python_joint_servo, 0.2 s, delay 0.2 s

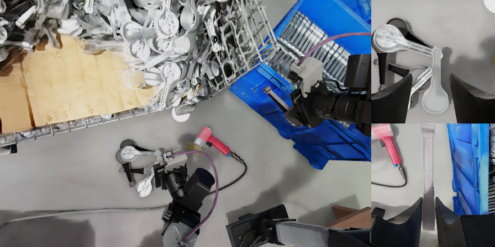R joints -15 98 108 -79 -11 -39, 342 -302 354, 39 8 -92, 42 -90 10, 16. L joints -46 96 38 5 -39 -33, 298 45 120, 77 11 -63, 5 -99 -11, 51. Camera 315 114 873, 12 -23 -97, -28 -94 19
right.servo_j([-0.264, 1.712, 1.887, -1.373, -0.184, -0.686])
right.gripper.move(0.016)
left.servo_j([-0.800, 1.678, 0.661, 0.079, -0.679, -0.567])
left.gripper.move(0.051)

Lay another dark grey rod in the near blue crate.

right.servo_j([-0.292, 1.734, 1.970, -1.389, -0.204, -0.694])
right.gripper.move(0.000)
left.servo_j([-0.820, 1.732, 0.655, 0.115, -0.716, -0.593])
